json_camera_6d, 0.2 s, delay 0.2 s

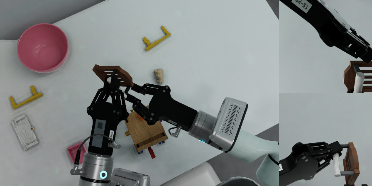R -11 1 699, -90 -43 10, 43 -79 44, 20. L -52 -19 637, 16 -98 12, -77 -5 64, 9. Camera 949, 0 -23 -97
{"right": {"position": [-0.011, 0.001, 0.699], "rotation": [0.109, -0.440, -0.891, 0.426, -0.789, 0.442], "gripper": 0.020}, "left": {"position": [-0.052, -0.019, 0.637], "rotation": [0.619, 0.195, 0.761, -0.769, -0.049, 0.638], "gripper": 0.009}}

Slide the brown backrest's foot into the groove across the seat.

{"right": {"position": [-0.007, -0.005, 0.687], "rotation": [-0.043, -0.494, -0.868, 0.448, -0.786, 0.425], "gripper": 0.020}, "left": {"position": [-0.052, -0.019, 0.637], "rotation": [0.619, 0.196, 0.760, -0.768, -0.049, 0.638], "gripper": 0.000}}
